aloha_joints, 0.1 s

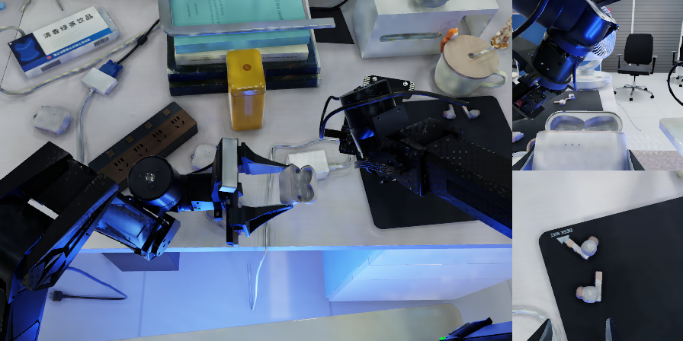R joints 20 86 51 -21 27 30, 367 -255 68, 59 -27 -76, -33 -94 8, 35. L joints -37 129 50 93 58 -10, 268 -86 107, -9 -99 12, -100 9 1, 59. Camera 21 -2 688, 43 -7 -90, -11 -99 3
[-0.652, 2.258, 0.877, 1.627, 1.005, -0.172, 0.67, 0.346, 1.505, 0.890, -0.366, 0.470, 0.519, 0.39]

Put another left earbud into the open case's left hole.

[-0.652, 2.258, 0.877, 1.627, 1.005, -0.172, 0.22, 0.334, 1.538, 0.788, -0.170, 0.515, 0.607, 0.40]
